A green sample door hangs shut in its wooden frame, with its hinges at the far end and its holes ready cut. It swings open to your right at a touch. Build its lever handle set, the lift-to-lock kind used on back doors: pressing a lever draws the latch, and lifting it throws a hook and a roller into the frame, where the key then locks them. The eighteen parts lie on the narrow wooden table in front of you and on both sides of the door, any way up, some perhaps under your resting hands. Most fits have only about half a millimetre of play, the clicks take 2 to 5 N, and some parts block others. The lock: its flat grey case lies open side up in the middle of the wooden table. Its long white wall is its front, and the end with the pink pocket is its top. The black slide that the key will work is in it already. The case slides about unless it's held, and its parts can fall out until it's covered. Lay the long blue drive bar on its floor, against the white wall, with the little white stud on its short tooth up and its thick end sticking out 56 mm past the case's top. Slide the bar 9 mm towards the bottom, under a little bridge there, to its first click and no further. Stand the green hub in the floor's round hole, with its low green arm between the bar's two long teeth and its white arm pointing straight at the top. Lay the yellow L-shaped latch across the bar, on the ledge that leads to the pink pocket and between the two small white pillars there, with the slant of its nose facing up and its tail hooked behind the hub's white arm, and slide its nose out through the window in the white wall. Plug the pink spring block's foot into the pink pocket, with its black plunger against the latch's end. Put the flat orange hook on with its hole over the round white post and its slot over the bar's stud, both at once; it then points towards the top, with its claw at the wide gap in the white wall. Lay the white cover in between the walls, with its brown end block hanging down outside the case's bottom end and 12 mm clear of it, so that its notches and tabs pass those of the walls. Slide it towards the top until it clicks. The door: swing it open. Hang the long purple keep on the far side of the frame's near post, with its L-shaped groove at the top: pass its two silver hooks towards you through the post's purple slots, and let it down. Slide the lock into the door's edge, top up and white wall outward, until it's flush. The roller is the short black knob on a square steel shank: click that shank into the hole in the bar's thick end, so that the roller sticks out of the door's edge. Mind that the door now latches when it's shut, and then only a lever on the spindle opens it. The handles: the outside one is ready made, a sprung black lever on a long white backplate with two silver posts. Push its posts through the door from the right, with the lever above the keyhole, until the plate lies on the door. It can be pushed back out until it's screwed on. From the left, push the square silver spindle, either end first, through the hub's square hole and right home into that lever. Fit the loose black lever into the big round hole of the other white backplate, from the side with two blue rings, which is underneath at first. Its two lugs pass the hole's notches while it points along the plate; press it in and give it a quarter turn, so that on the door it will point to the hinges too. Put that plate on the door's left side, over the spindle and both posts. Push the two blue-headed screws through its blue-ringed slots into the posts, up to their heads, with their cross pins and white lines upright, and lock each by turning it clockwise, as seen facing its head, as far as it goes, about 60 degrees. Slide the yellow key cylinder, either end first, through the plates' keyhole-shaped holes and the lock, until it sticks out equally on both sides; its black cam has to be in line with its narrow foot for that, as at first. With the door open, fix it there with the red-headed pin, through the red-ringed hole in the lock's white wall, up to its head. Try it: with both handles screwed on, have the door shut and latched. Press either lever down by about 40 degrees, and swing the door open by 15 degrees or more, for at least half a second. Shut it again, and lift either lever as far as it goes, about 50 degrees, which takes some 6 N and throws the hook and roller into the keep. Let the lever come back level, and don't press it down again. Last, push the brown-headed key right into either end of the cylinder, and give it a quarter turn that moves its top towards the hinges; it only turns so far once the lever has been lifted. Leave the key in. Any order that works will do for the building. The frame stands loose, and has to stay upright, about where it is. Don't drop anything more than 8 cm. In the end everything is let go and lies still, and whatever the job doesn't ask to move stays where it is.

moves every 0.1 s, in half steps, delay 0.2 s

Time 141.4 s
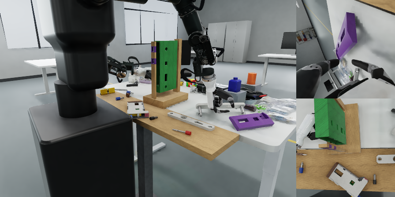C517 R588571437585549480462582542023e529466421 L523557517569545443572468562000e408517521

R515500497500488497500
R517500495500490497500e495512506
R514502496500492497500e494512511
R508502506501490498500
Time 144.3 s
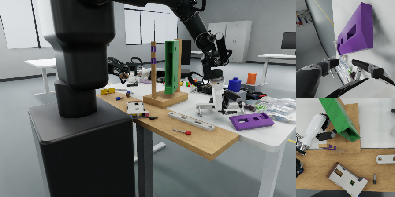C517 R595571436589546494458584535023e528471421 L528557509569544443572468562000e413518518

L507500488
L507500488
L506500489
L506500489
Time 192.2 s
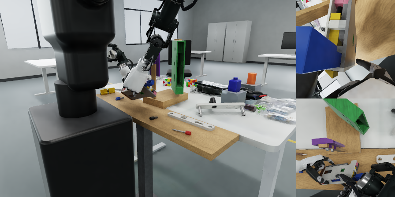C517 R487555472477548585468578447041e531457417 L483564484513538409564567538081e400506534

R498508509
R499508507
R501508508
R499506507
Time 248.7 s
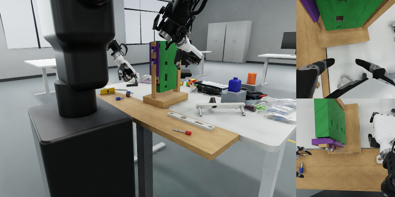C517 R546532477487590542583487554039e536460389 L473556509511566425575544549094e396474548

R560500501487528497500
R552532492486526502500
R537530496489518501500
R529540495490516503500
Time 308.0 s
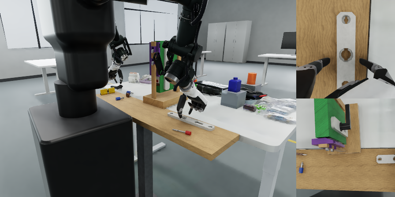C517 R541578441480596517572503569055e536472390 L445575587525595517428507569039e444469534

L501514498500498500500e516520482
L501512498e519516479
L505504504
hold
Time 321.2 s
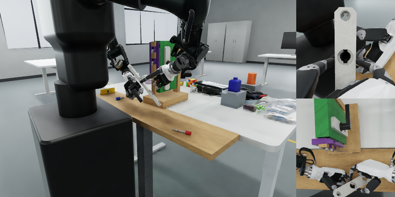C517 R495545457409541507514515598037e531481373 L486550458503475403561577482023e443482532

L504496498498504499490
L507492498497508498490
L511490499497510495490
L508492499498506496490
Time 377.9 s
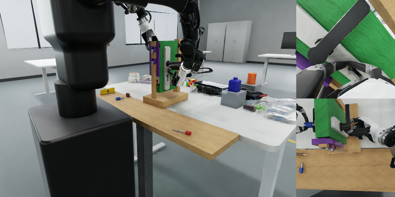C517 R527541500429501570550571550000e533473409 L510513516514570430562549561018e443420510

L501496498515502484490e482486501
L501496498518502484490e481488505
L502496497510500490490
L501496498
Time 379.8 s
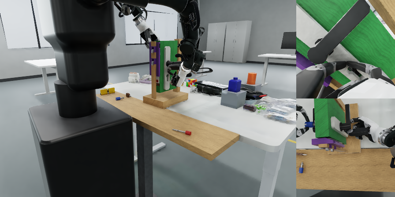C517 R527541500429501570550571550000e533473409 L510512515524577441568531567019e439416508

L510500490
L511500489
L510500490
L509500492e499504512
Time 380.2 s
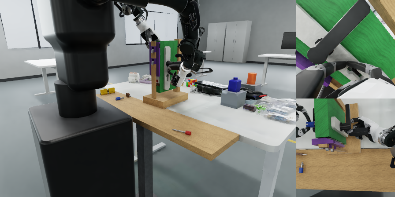C517 R527541500429501570550571550000e533473409 L511512514523577441568531567019e439416509

L506498492e496504515
L506498492
L508498493
L509498492
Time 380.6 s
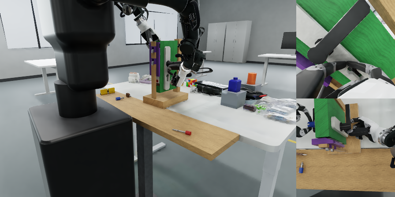C517 R527541500429501570550571550000e533473409 L512512513523577441567531567019e439417510

L509498492
L508496493
L500500500500500500490
hold
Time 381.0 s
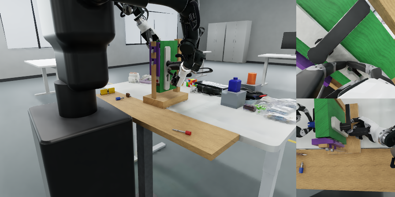C517 R527541500429501570550571550000e533473409 L512512513523577441567531567019e439417510

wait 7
L501500498500500500514
L501500498500500500510
L500500500500500500509
hold
L498502503
L499502502
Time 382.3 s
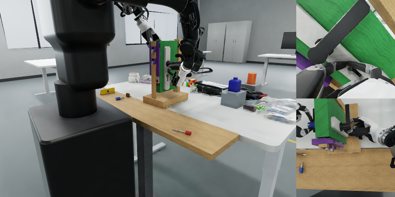C517 R527541500429501570550571550000e533473409 L513512513523577441568531567019e439417510

L498500503500500500517
L496498505500500500517
L498498503500500500510
hold
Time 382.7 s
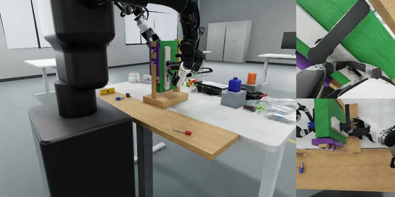C517 R527541500429501570550571550000e533473409 L512512513523577441568531567028e439417510

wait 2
L494488511
L490474520499498502500
L491480518485490496500
L496492512472484491500
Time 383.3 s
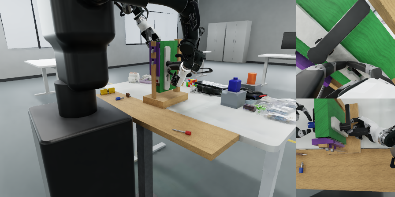C517 R527541500429501570550571550000e533473409 L511510515523577440567532567031e437416511

L491508508466480491500
L491510505466480491500
L491510505466480491500
L491510505466480491500
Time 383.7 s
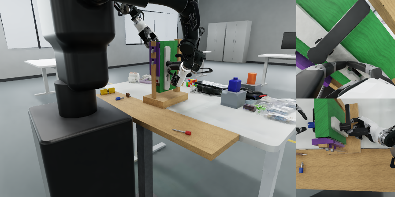C517 R527541500429501570550571550000e533473409 L510508517534563431562540567031e432417518

L490512503466482491496
L492512501466482491500
L492512504466480491500
L490510503466480491500
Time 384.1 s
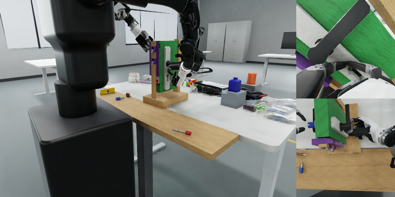C517 R527541500429501570550571550000e533473409 L509509518548543424557551565032e429422527

L490510503466482491500
L492510501466482491500
L493512502466480491500
L493512502466480491500
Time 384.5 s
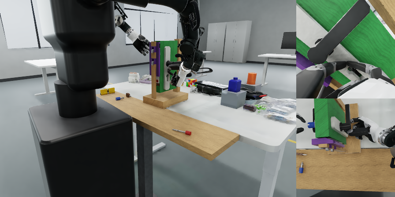C517 R527541500429501570550571550000e533473409 L508511518561521423552562559031e425428534

L498510496477488494500
L505508491488494499500
L510502487493498499500
L510502487496498499500
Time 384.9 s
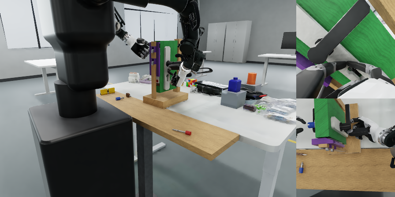C517 R527541500429501570550571550000e533473409 L507512518569504428550569552031e424434538

L510504490496498499500
L509504489496498499500
L505504494
L502502497
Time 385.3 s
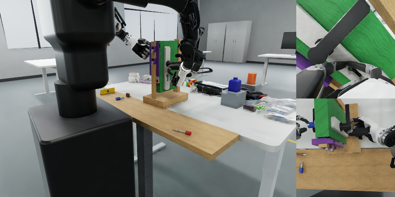C517 R527541500429501570550571550000e533473409 L509512516570501429550571550031e425435538

hold
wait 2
L504502495
L506502492
L507502491
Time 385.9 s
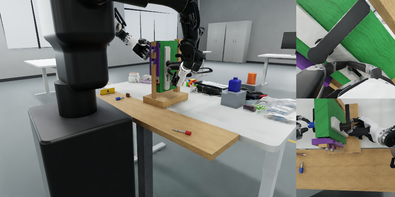C517 R527541500429501570550571550000e533473409 L510512515571500429550571550031e426435538

L509502492
L509502492
L508502493
L505500497
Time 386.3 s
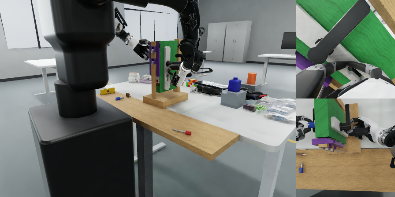C517 R527541500429501570550571550000e533473409 L512512514571500429550571550031e427436538

hold
hold
hold
L500500503500498500470
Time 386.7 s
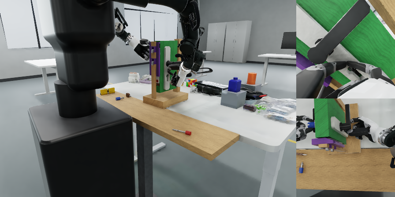C517 R527541500429501570550571550000e533473409 L512513513571500429550571550031e428436537

L499500502500498500470
L500500500500500500488
L500500500500500500488
L500500500500500500488
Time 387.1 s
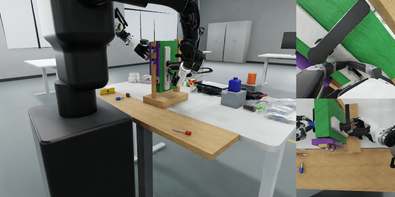C517 R527541500429501570550571550000e533473409 L512513513571500430549571550017e428436537

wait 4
L501500498507500491490
L501500498516500482490
L501500498519500479490
L500500500520500480490
L498500499519500482490
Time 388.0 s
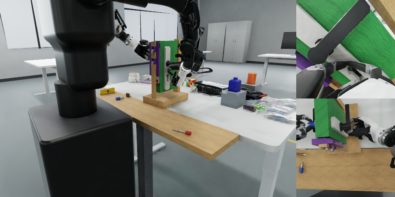C517 R527541500429501570550571550000e533473409 L513513513571500430555563555017e429437538

L498500499518500481490e488534521
L500500500519500479490e482544526
L500502500517498478490
L500502500510498487490
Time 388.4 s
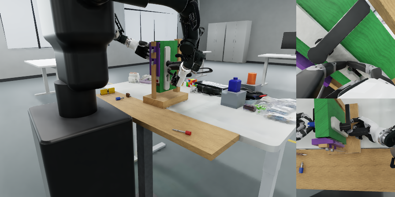C517 R527541500429501570550571550000e533473409 L513512513571501429563545563017e429441539

L501500498
L501500498
hold
L501500498510500490490
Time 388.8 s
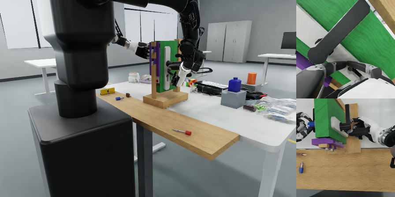C517 R527541500429501570550571550000e533473409 L513513513571500430565536566017e428446542

L501498498519500479490
L501500498520500475490e451582533
L501500498520500475490
L501500498521500476490
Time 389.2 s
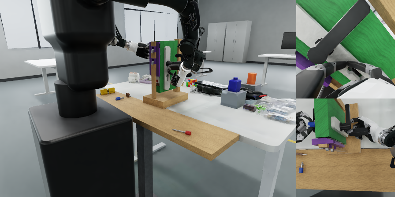C517 R527541500429501570550571550000e533473409 L513513513571500430569520570017e424455545

L501498498523500475490
L501498498523498475490e466574504
L501500498521498476490
L501500498516500480490
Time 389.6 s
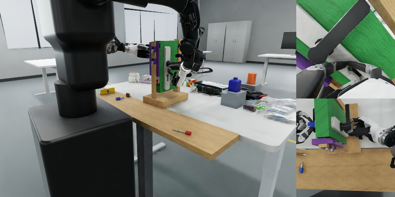C517 R527541500429501570550571550000e533473409 L513513513571500430570498571017e418467548

L501500498512500484490
L501498498510500487490
L501498498511500489490
L501498498511500489490
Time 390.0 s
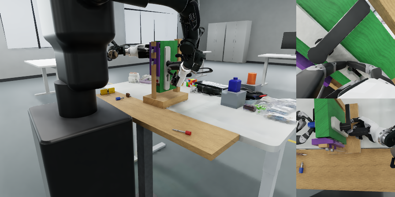C517 R527541500429501570550571550000e533473409 L513513513571500430569480570017e414477547

L501500498509500489490
L501500498509500489490
L501498498509500489490
L501498498510500490490
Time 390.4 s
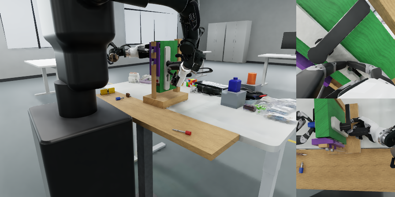C517 R527541500429501570550571550000e533473409 L513513513571500430567470568017e412483546

L501498498511500489490
L501498498510502487490e486534489
L501498498509500489490
L501500498505500494490
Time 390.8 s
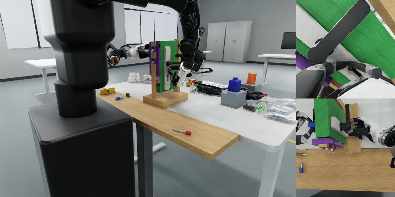C517 R527541500429501570550571550000e533473409 L513513513571500430564460565017e410487545

hold
hold
hold
hold
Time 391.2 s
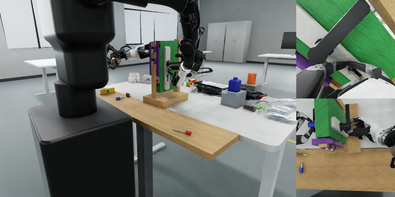C517 R527541500429501570550571550000e533473409 L513513513571499430563456564017e409491543

L500500500
hold
L500500500498500499514
L500500500500500500510e491510495
L500500500500500500508
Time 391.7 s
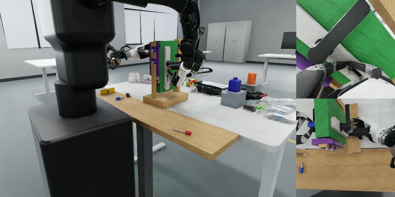C517 R527541500429501570550571550000e533473409 L513513513571499430563456564017e409491543

hold
hold
hold
L499500502500500500514
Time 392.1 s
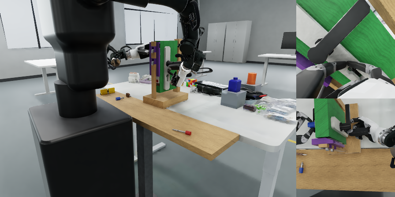C517 R527541500429501570550571550000e533473409 L513513513571499430563456564018e408492543

L496500505500500500514
L496502505500500500510
L499502502500500500505e490508497
Le491508495
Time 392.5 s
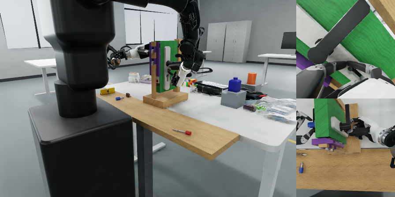C517 R527541500429501570550571550000e533473409 L512513513571499429563455564027e408492543

L499504502
L499504502
hold
hold
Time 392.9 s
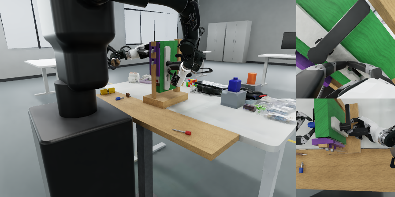C517 R527541500429501570550571550000e533473409 L512513513571498429563455564028e407493542

hold
hold
hold
L491500508
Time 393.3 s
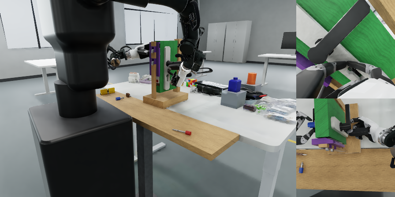C517 R527541500429501570550571550000e533473409 L512513513571498430563455564028e406493542

L484500518
L474494536492494501508
L472488549483490502508e450506496
L480482548475486503507e449514490
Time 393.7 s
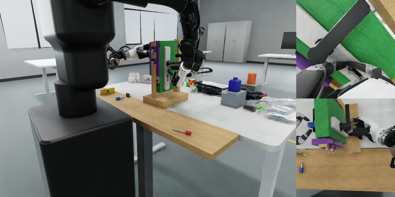C517 R527541500429501570550571550000e533473409 L510513516571498430562456565029e404493543

L490480545468480502505
L492478539465482503505
L492482537465484503500
L493484535465484503500e470522484
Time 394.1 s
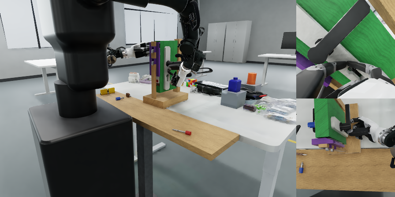C517 R527541500429501570550571550000e533473409 L507509526579487440555471578033e396495541

L492488532465486503500e469528478
L490492533463486502500
L491494531463486502500
L492496527463488502500
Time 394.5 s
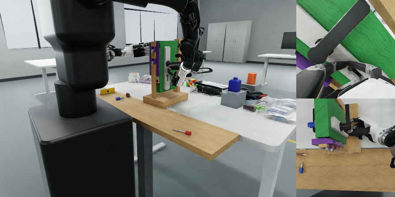C517 R527541500429501570550571550000e533473409 L506507534585475454546494589034e391497539

L491496524462490500500e482520481
L491500521462490500500e482524478
L491502521462490500500
L491504518462492500500
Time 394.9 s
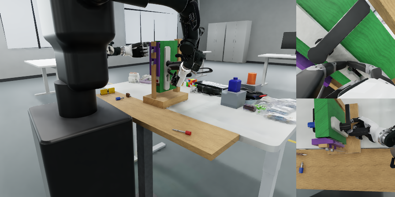C517 R527541500429501570550571550000e533473409 L504506539589466469538519590034e387500536

L492502517463492499500
L492506514463492499500
L492508514461492497500
L490510513461492497500
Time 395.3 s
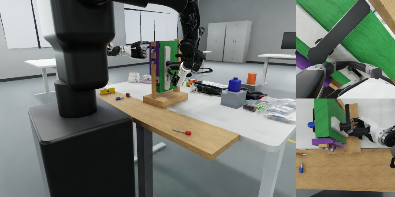C517 R527541500429501570550571550000e533473409 L502507544591460486533543584034e385503533

L490512513463492499500
L489514511463494499500
L489516511461494497500
L489518511461492497500
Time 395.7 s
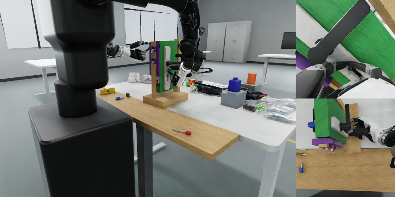C517 R527541500429501570550571550000e533473409 L500510547590458502529565571034e384506530

L489520511463492499500
L488522509464492500500e493498499
L487522507468494498500e493492505
L491514505478496498500
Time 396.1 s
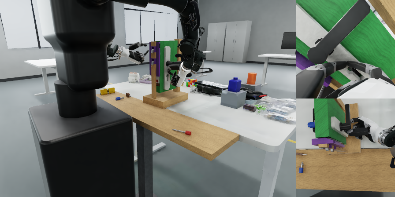C517 R527541500429501570550571550000e533473409 L498514549589460519526582551034e382508527

L492512507484496500500
L493512502486496502500
L494512501487498500500e496486512
L494510501486498499500e496482518
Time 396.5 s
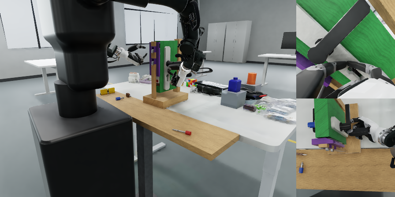C517 R527541500429501570550571550000e533473409 L496517550589463528525589539034e381507527

L495508503490498500500
L496506502490498500500
L496504502493498499500
Le501490508
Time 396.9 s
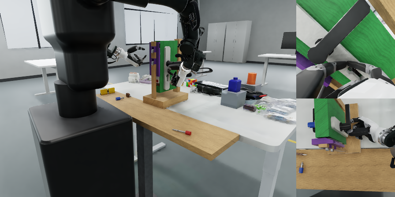C517 R527541500429501570550571550000e533473409 L495520551588466533524592531034e380505529

Le501490511
L503496500
L503496500
hold
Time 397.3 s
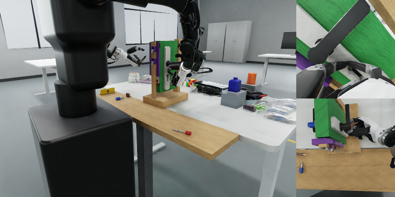C517 R527541500429501570550571550000e533473409 L494521551588467534524593529034e380504529

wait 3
L492516501484496500500
L482534504469492501500
L478544503463492502500
L475548503462492503500e485482509
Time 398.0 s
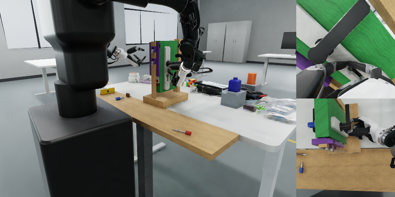C517 R527541500429501570550571550000e533473409 L494522551587469538524594522034e380504529

L472550501462490503500e485474516
L472548501466490504500
L471550495465490503500
L469552494463490504500
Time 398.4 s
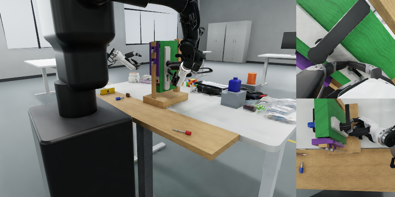C517 R527541500429501570550571550000e533473409 L489531551585482550522597497034e377502529

L467554490462490503500e484480508
L467552487462490503500e486474512
L466552486465492506500
L468550482463492504500
